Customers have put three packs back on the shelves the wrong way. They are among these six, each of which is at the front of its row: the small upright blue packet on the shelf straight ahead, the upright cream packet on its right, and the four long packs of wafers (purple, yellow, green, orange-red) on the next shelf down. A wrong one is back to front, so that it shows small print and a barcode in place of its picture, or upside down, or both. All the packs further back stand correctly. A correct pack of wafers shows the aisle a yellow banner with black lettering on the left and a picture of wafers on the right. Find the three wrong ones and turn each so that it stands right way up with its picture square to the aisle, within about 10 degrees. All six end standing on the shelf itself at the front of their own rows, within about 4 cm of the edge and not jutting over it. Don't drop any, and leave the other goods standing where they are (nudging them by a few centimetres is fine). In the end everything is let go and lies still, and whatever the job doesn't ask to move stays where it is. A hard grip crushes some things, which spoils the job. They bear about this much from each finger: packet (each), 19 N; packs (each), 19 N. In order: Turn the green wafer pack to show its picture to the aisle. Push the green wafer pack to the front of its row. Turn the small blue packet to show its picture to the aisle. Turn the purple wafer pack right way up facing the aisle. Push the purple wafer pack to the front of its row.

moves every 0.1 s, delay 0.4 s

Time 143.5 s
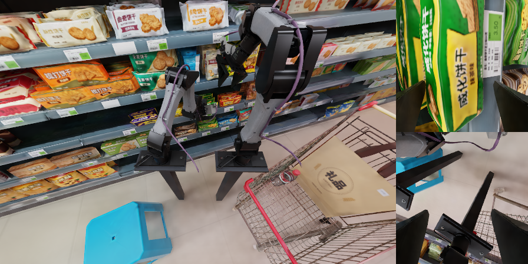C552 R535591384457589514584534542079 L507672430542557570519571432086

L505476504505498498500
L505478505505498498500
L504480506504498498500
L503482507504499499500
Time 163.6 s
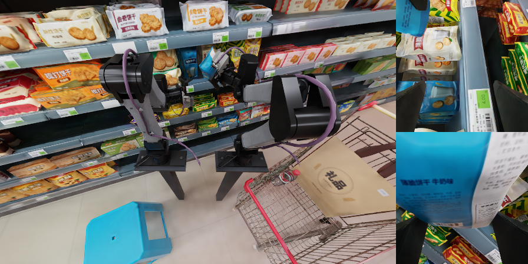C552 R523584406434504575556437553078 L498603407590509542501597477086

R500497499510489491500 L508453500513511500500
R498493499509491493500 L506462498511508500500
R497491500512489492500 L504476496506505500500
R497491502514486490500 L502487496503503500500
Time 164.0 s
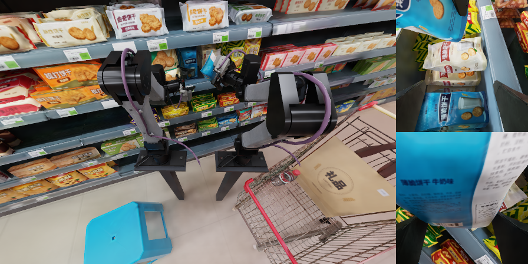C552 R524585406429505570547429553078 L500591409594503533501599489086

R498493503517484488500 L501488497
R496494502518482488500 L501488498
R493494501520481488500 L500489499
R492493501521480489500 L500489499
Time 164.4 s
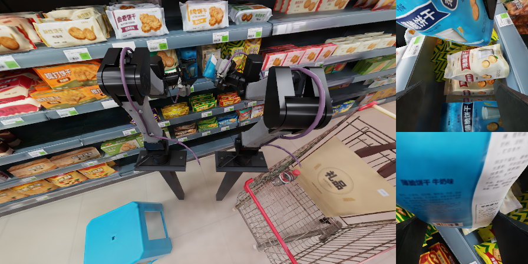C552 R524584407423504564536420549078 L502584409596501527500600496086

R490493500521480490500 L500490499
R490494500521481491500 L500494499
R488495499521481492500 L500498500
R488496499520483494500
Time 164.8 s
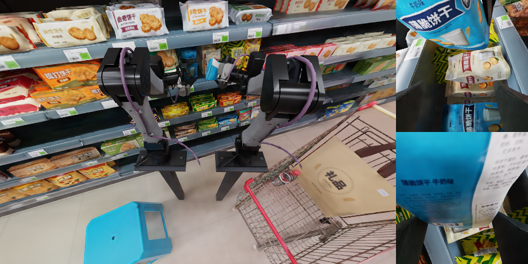C552 R524582409414504551519410538078 L502583408596501526500600498086

R490497498516486495500
R490499497513487497500
R489497498514488497500
R489499499512488498500
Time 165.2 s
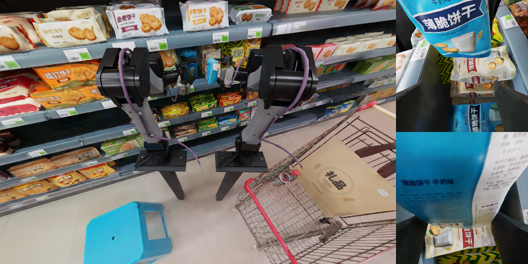C552 R521581411407502536505402520078 L502581408596500526500600499086

R490499498509490498500
R491500497506493499500
R492499496504495499500
R493500496501496500500
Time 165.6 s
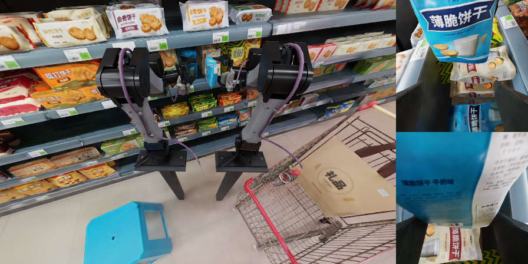C552 R520580411404501527501400507078 L502581408596500526500600498086

R493500497500496500500
R493500497499496500500
R493500497499497500500
R495501498
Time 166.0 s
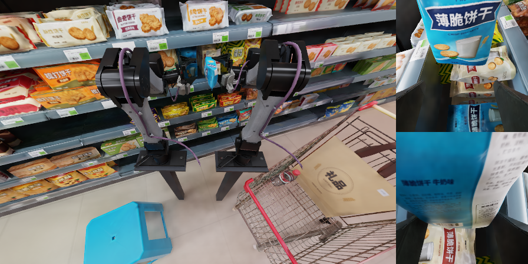C552 R519580411403501524499400501078 L502581408596500526500600498086

R497501499
hold
hold
hold
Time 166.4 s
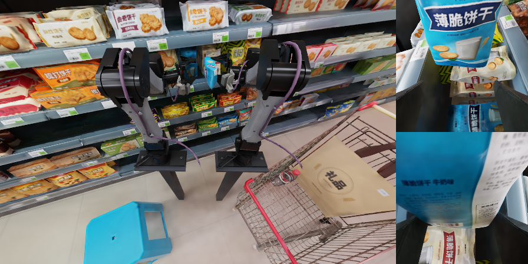C552 R518580411402501521499400501078 L502581408596500526500600498086

hold
L510500495500503500500
L520500491500507500500
L518500492500506500500
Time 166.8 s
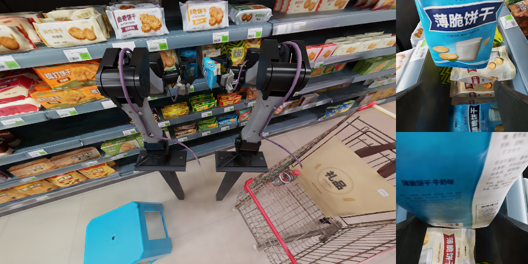C552 R517580410402501521499400502078 L502581408596500526500600498086

L520500490500507500500
L520500490500506500500
L521500489500507500500
L518500491500506500500
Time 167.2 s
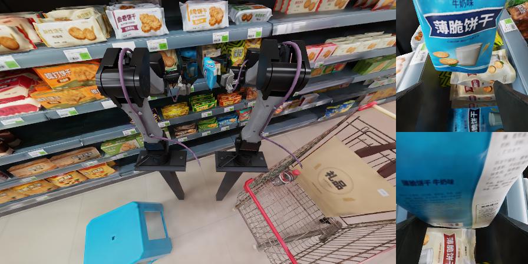C552 R517580410402501521499400502078 L505581407597500523500600498086

L512500493500504500500
L510500494500503500500
L510500494500503500500
L511500493500504500500
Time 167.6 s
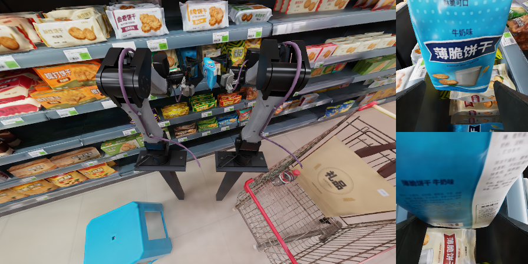C552 R517580410402501521499400502078 L511581404599500517500600498086

L512500493500504500500
L512500493500504500500
L510500494500503500500
L507500496
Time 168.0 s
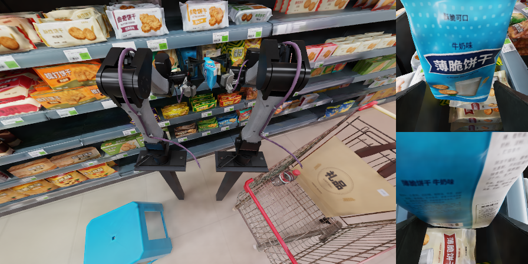C552 R517580410402501521499400502078 L513581403599500514500600498086

L505500497
L504500497
L504500497
L504500497
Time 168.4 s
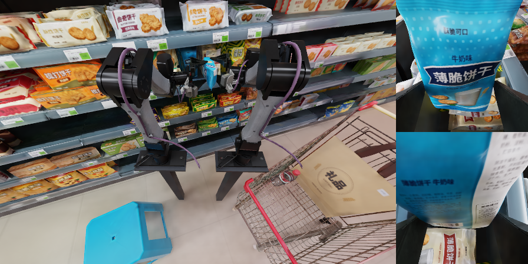C552 R517580410402501521499400502078 L515581401599500512500600498086

L502500498
hold
hold
hold
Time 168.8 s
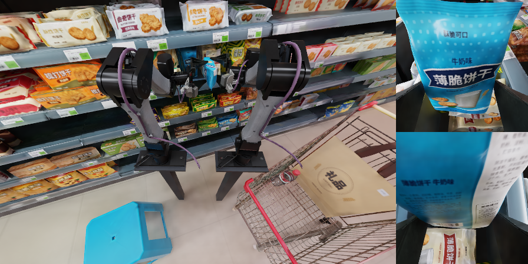C552 R517580410402501521499400502078 L516581401599500511500600498086

L500500499500501500494
L500500499500500500494
L500500500500500500489
L500500500500500500489
L500500499500500500489
L500500499500500500489
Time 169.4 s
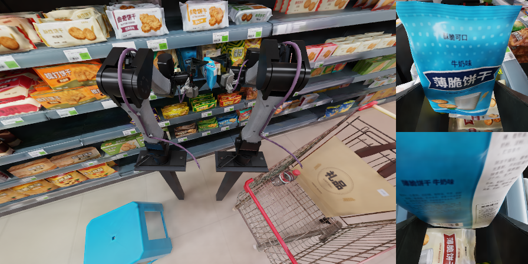C552 R517580410402501521499400502078 L516581401599500511500600498082

L500500500500500500489
L500500500500500500489
L500500499500500500494
L500500500500500500494
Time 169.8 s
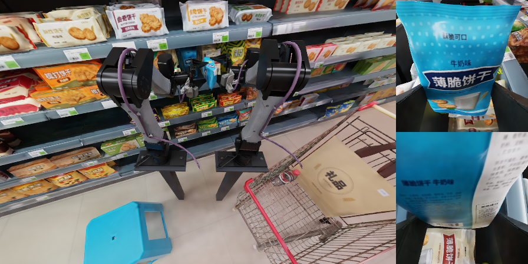C552 R517580410402501521499400502078 L516581401599500511500600498075

L500500499500500500494
L500500500500500500504
hold
hold
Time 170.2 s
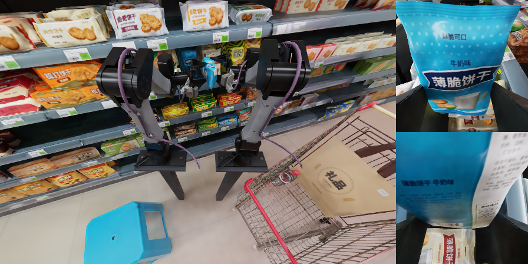C552 R517580410402501521499400502079 L516581401599500511500600498074

R501500500500500500514
R500500500500500500510
R500500500500500500507
hold
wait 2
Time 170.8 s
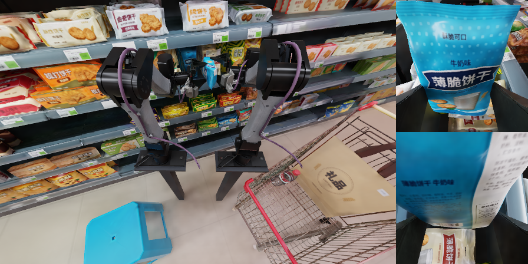C552 R517580410402501521499400502087 L516581401599500511500600498074

R503500501500501500500 L497500501
R506500502 L494500503500498500500
R512500504500503500500 L489500507500496500500
R516499505501505500500 L485500509500495500500
R525497509501508500500 L481499509498491499500
R531494512500510500500 L480497507496488498500
R539495514499514501500 L484497501493485496500
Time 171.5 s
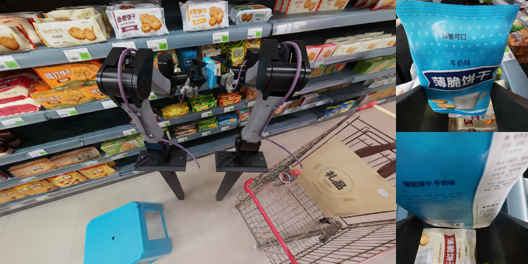C552 R517580410402501521499400502087 L516581401599500511500600498074

R543495515498517501500 L487498499490482494500
R538499513495515502500 L490500500490483494500
R539504511494515502500 L491500502490482493500
R542505509496515501500 L494501500489482492500
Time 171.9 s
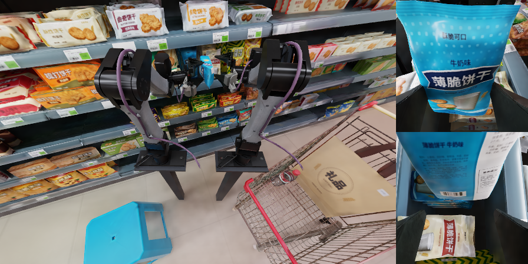C552 R526579413404501529499400499087 L512580401598499519502600496074

R541506508497514501500 L494502500489483492500
R527503505499510500500 L493502501487482489500
R514502502500505500500 L491504501485480487500
R507502501499503500500 L490506502483478485500
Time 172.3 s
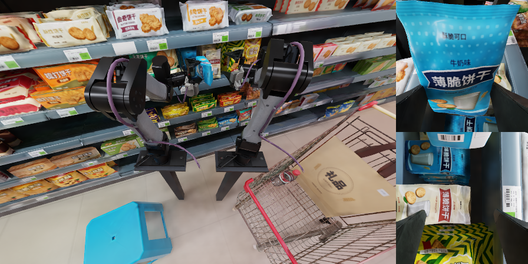C552 R538579417410501543500400503087 L510579399594496533508599489074

R507502500 L488503503484477484500
R507501500 L485504507483477483500
R507499500502503500500 L484506508483477482500
R505499500 L483507509483477481500
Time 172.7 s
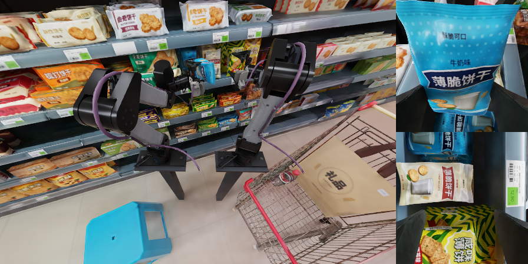C552 R543579418413501549501400504087 L510578396588491546521596479074

R502505499496501502500 L482508508483478481500
R501508499495501502500 L481509509483478480500
R500504499 L481508508484478480500
L482509509484478480500
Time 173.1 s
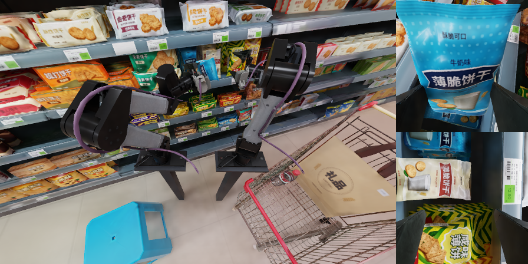C552 R545578419414501550499400499087 L510578394577486562539587470074

L482509509484478480500
L481509509485478480500
L482506509486478479500
L483503510487478479500
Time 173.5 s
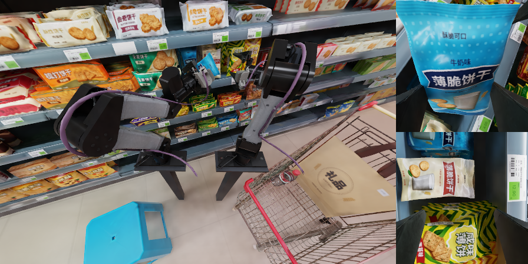C552 R545580418414501551501400504087 L508579395563484576559573466074

L484502511488478479500
L486499513490477478500
L488497513490477478500
L488499514491476479500
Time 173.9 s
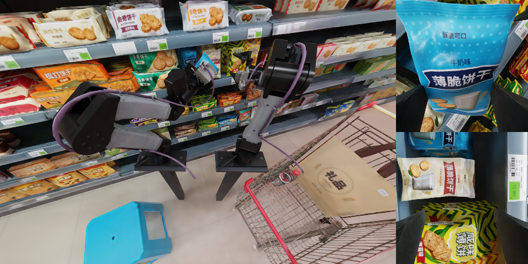C552 R545580418414501551501400504087 L506584395546489588576556467074

L488499514492476479500
L489501515493475479500
L490503516494475480500
L490505517495475480500
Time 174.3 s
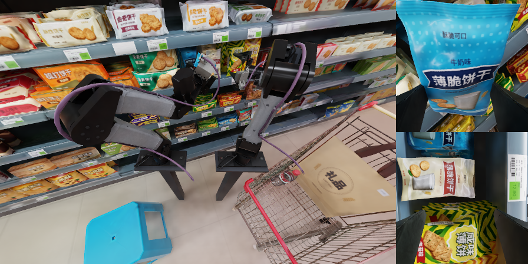C552 R545580418414501551501400504087 L504586397527493596590537477074

L490506517496477482500
L491504514498481486500
L493503512500484488500
L494502511500487491500
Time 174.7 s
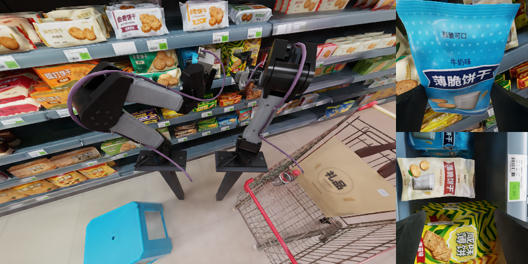C552 R545580418414501551501400504087 L503588401504499600598520496074

L495503511500488492500
L495502511501489493500
L495503511501489494500
L495503511500490494500
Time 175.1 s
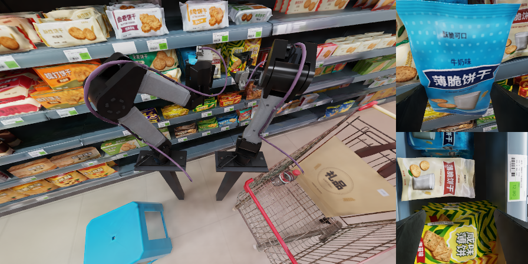C552 R545580418414501551501400504087 L502591404489503599599509511074

L496500509501492495500
L496498508501493496500
L496499506501495498500
L496498506501495499500
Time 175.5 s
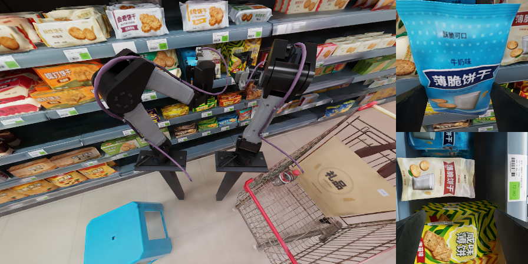C552 R545580418414501551501400504087 L502593406482504598598505518074

L496499506501496499500
L497499506501496499500
L497498504
L498498503
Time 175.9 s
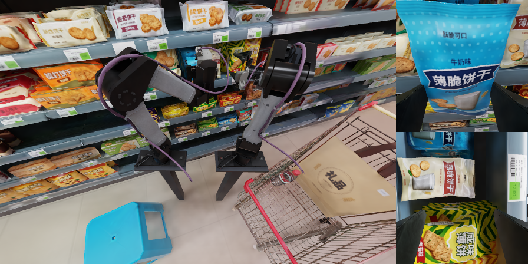C552 R545580418414501551501400504087 L502592406480504598598502520074

L499498502
hold
hold
hold
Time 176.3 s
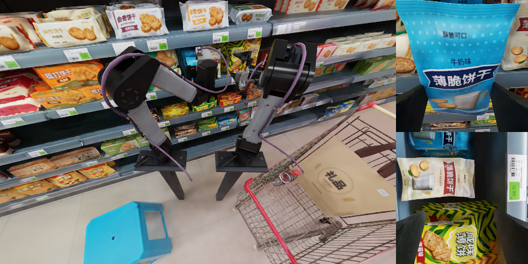C552 R545580418414501551501400504087 L501592407477504597597501523074

hold
L497500509500499500500
L493500518500498500500
L490501530
L490503536
L497503526500503500500
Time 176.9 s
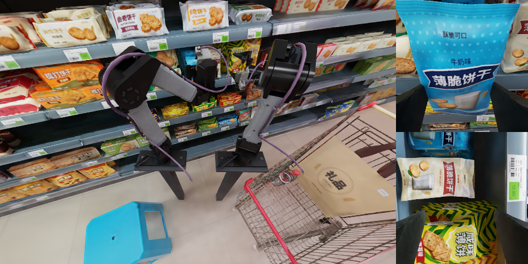C552 R545580418414501551501400504087 L501592408475504597597501525074

L500504526499505501500
L501504528499506501500
L500503525500505501500
L502506521500505501500
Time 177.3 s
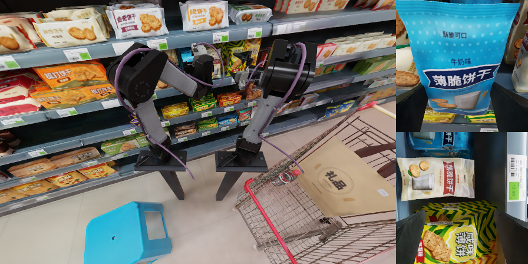C552 R545580418414501551501400504087 L494593419469504595595500531074

L504507519499505501500
L503507518499505501500
L505508514499505501500
L508509510499505501500
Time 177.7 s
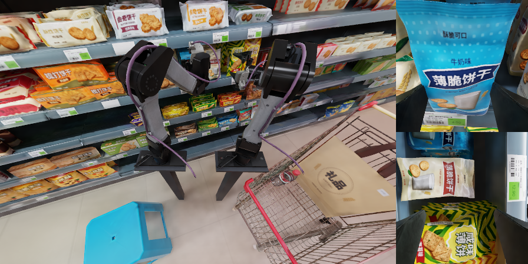C552 R545580418414501551501400504087 L493594426469503595595499531074

L510508507499504501500
L509508504500504501500
L508507503500503501500
L508507501499503501500
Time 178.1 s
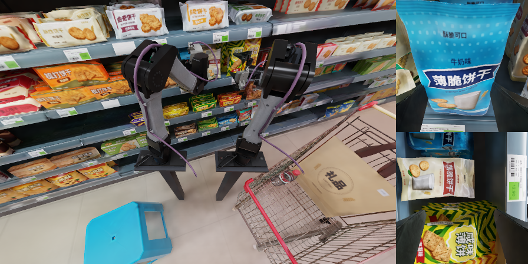C552 R545580418414501551501400504087 L493597431470504595596500530074

L507509500499503502500
L507508499499503501500
L506508498499503502500
L505508498498503502500
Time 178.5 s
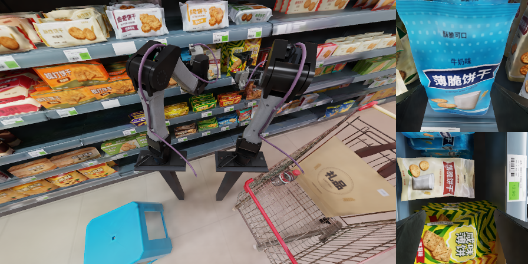C552 R545580418414501551501400504087 L494599432471504596596500529074

L504508498498503502500
L504508497497503503500
L505508497497503503500
L505508497497503503500
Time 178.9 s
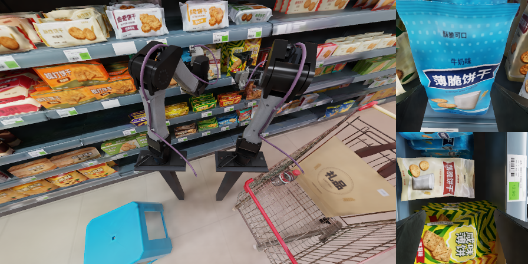C552 R545580418414501551501400504087 L494599433471503596596498529074

L504507498498503502500
L503507498498502502500
L502507497498502502500
L501506497498501502500
L500506497
L500505497
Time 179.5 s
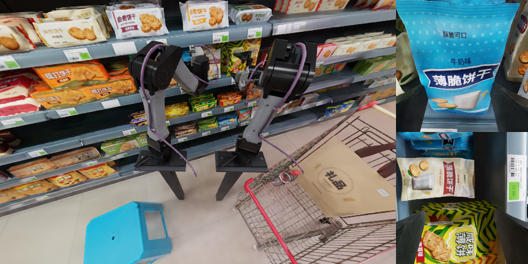C552 R545580418414501551501400504087 L494599433472503596596498528074

L500505497
L499505498
L499505498
L499504498
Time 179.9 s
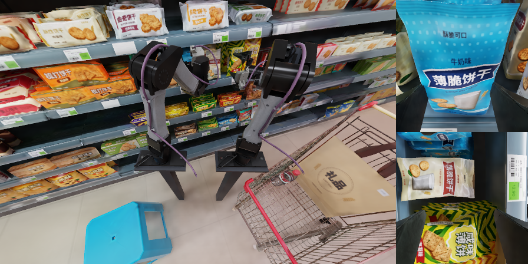C552 R545580418414501551501400504087 L495599433473503596596500527074

L499504498
L499504498
L499504499
L499504499
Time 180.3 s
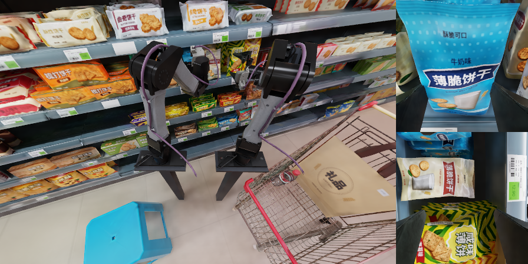C552 R545580418414501551501400504087 L495600433473503596596500527074

L500504500
L500503500
L500503500
L500503500
L500503500
L500502500
L500502500
hold
L500501500500500500514
L500501500500500500513
L500500501500500500509
L501491504
L501483504504500499500
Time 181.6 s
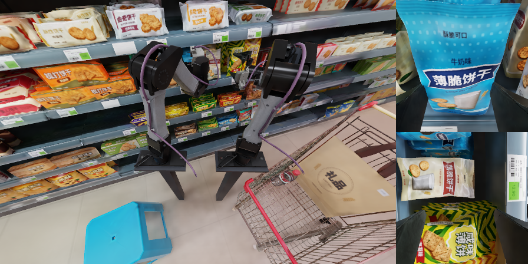C552 R545580418414501551501400504087 L495600432473503596596500527078

L501483504504500499500
L501484504504500499500
L501484504504500499500
L501485504503500499500
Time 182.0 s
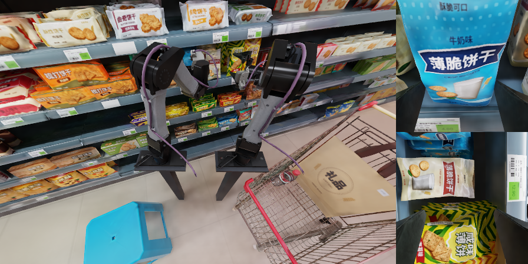C552 R545580418414501551501400504087 L495605431473507596596502526086

L500488503
L499491501
L499494500
L500495500
L500497500
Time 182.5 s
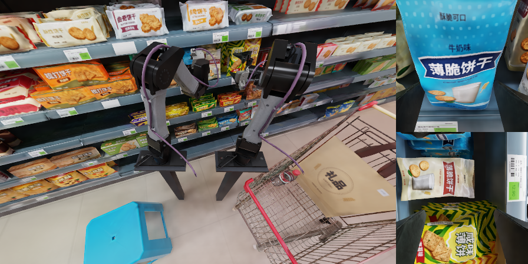C552 R545580418414501551501400504087 L495603432473505596596501527086

hold
hold
hold
L500499498
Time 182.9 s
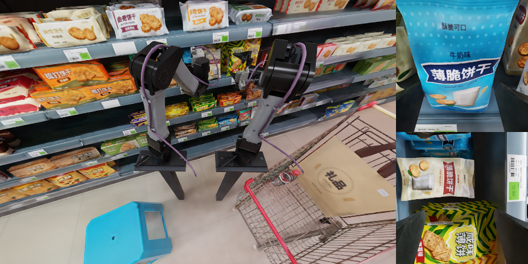C552 R545580418414501551501400504087 L495601432474504596596500526086

L501498496
L502498493
L503500490
L504504486
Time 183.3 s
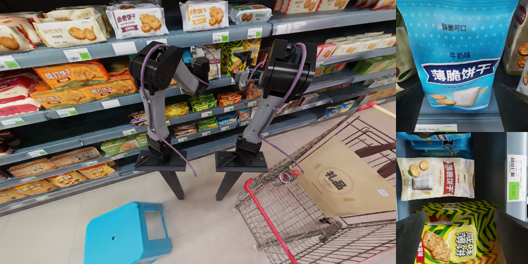C552 R545580418414501551501400504087 L495601432474505596596501526086

L503507482
R491510498498497500500 L505510471498499502500
R482521496497494501500 L507512461497499502500
R474529493496492501500 L505507455497500502500
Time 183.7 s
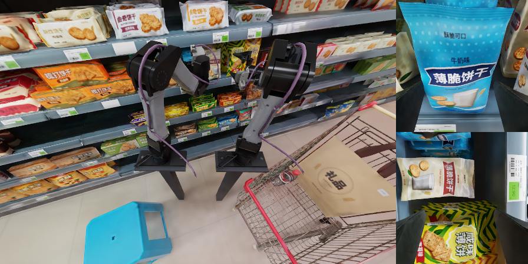C552 R545580418414501551501400504087 L496597431474503597597498526086

R467536492493490502500 L500501454498500501500
R466542492491490502500 L496498455498500501500
R476534494493493501500 L495504467
R476532493493493501500 L489500475497503500500
